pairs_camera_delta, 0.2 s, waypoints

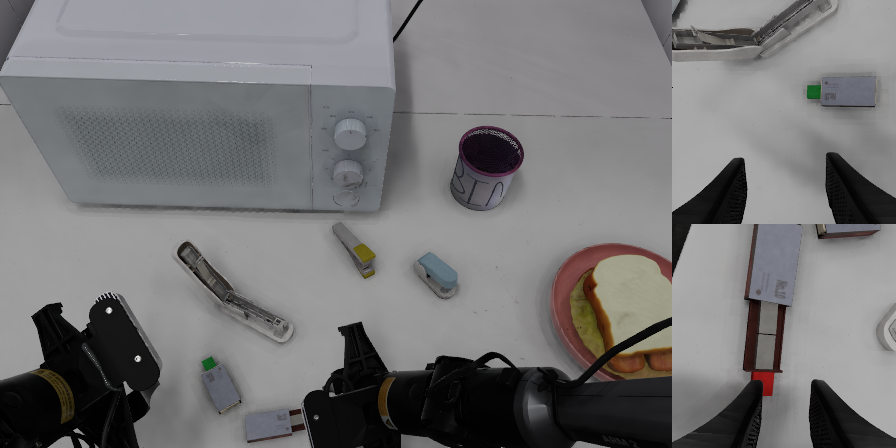R 2 202 665, -44 25 86, -25 -96 15, 26. L -206 146 592, 18 3 98, 56 82 -13, 43. Camera 708, 2 -56 -83

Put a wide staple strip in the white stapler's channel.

R: position x=-11 y=+1 z=-2 rotation rx=-11.3 ry=+2.8 rz=-0.4 grip=+1 | L: position x=-21 y=-15 z=-14 rotation rx=-11.1 ry=-3.5 rz=-12.8 grip=+1
